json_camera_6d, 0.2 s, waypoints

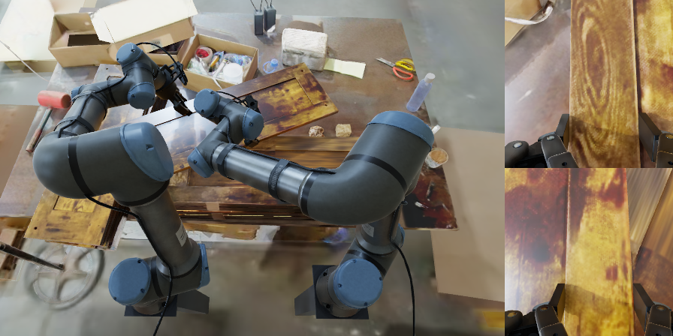R 1 -120 1104, 42 18 89, 40 84 -36, 62. L -248 -230 1167, 38 33 86, 40 78 -48, 62. Camera 1174, -2 -46 -89
{"right": {"position": [0.001, -0.120, 1.104], "rotation": [0.818, -0.504, -0.278, 0.398, 0.844, -0.360], "gripper": 0.062}, "left": {"position": [-0.248, -0.230, 1.167], "rotation": [0.833, -0.529, -0.164, 0.402, 0.782, -0.476], "gripper": 0.062}}

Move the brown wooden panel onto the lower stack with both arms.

{"right": {"position": [-0.007, -0.133, 1.109], "rotation": [0.792, -0.551, -0.262, 0.454, 0.819, -0.350], "gripper": 0.022}, "left": {"position": [-0.264, -0.229, 1.165], "rotation": [0.806, -0.574, -0.144, 0.460, 0.761, -0.457], "gripper": 0.021}}
